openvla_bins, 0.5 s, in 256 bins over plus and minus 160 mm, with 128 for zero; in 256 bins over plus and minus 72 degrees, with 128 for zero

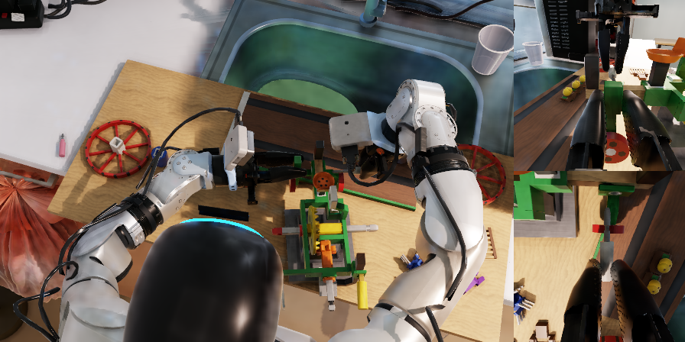R 167 -5 869, -26 48 84, -4 -87 48, 10. L 61 -9 870, 100 -6 -2, 4 86 -50, 14. Camera 860, 0 -47 -88

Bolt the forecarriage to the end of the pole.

128 128 128 128 128 128 0 127 132 125 128 128 128 0
